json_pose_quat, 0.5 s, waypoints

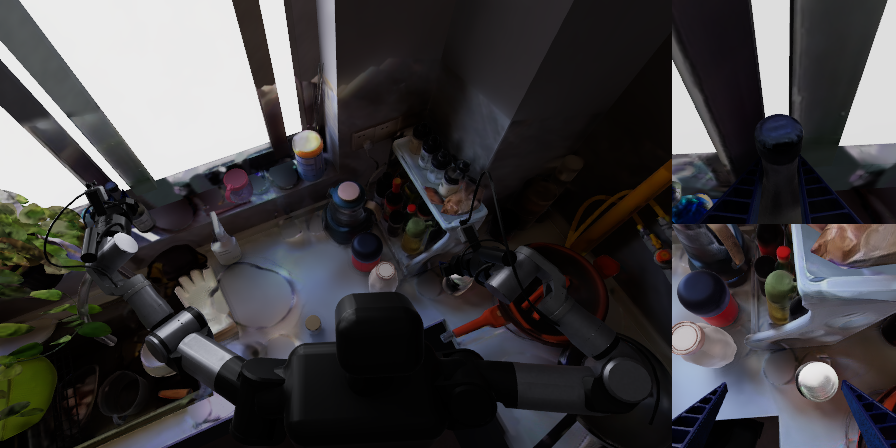R 349 -309 311, 57 17 -81, 30 -95 1, 103. L 590 689 380, 92 29 -25, 30 -95 0, 30. Camera -88 41 1352, 48 0 -88, -5 -100 -2
{"right": {"position": [0.349, -0.309, 0.311], "rotation": [0.040, -0.939, -0.145, -0.310], "gripper": 0.103}, "left": {"position": [0.590, 0.689, 0.380], "rotation": [0.093, -0.782, -0.121, -0.604], "gripper": 0.030}}

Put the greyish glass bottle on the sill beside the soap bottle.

{"left": {"position": [0.589, 0.688, 0.372], "rotation": [0.093, -0.784, -0.121, -0.602], "gripper": 0.048}}
